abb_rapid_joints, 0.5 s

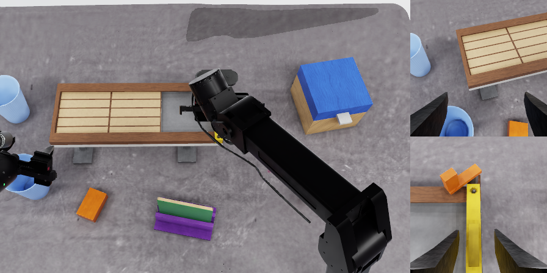R joints 34 107 90 -37 22 28, 444 -103 146, 65 -4 -76, -4 -100 1, 35. L joints -2 60 59 -40 9 9, 311 262 233, 73 -22 -64, -28 -96 0, 72. Camera -13 -14 928, 43 -6 -90, -6 -100 4
T_ROB_R: MoveAbsJ [34.1,107.2,90.4,-36.9,22.5,27.7], vmax, fine, tool0;
T_ROB_R: g_MoveTo 34.6;
T_ROB_L: MoveAbsJ [-2.4,60.5,59.0,-39.6,8.9,8.6], vmax, fine, tool0;
T_ROB_L: g_MoveTo 71.7;

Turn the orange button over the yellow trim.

T_ROB_R: MoveAbsJ [36.2,124.6,115.4,-43.2,32.9,36.6], vmax, fine, tool0;
T_ROB_R: g_MoveTo 34.4;
